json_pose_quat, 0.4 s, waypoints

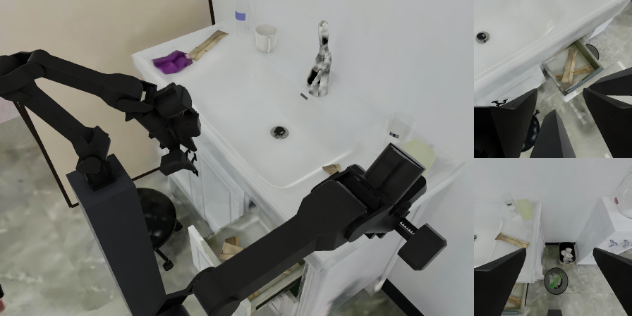R 351 -312 282, 75 0 -66, -1 -100 0, 86. L 209 167 85, 43 -28 -86, -56 -83 0, 61. Camera -114 -497 890, 38 55 -74, 82 -57 0
{"right": {"position": [0.351, -0.312, 0.282], "rotation": [0.001, -0.910, 0.003, -0.414], "gripper": 0.086}, "left": {"position": [0.209, 0.167, 0.085], "rotation": [0.076, 0.923, -0.280, 0.254], "gripper": 0.061}}

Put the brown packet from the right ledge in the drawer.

{"left": {"position": [0.198, 0.178, 0.091], "rotation": [0.077, 0.921, -0.276, 0.265]}}
